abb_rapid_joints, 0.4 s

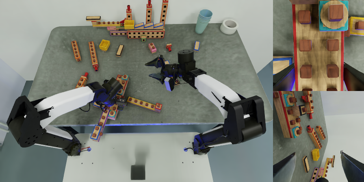R joints 18 82 52 -1 -51 -110, 330 -63 198, 27 90 -35, 21 30 93, 66. L joints -45 82 50 -44 -8 -28, 217 121 54, 24 -7 -97, -26 -96 0, 64. Camera -125 -9 823, 48 1 -88, -1 -100 -1
T_ROB_R: MoveAbsJ [17.7,82.4,52.1,-0.9,-50.6,-110.3], vmax, fine, tool0;
T_ROB_R: g_MoveTo 65.5;
T_ROB_L: MoveAbsJ [-44.9,82.3,50.2,-43.8,-8.5,-28.0], vmax, fine, tool0;
T_ROB_L: g_MoveTo 63.6;

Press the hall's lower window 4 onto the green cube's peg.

T_ROB_R: g_MoveTo 65.6;
T_ROB_L: MoveAbsJ [-44.3,83.6,49.8,-45.7,-6.4,-27.5], vmax, fine, tool0;
T_ROB_L: g_MoveTo 22.2;
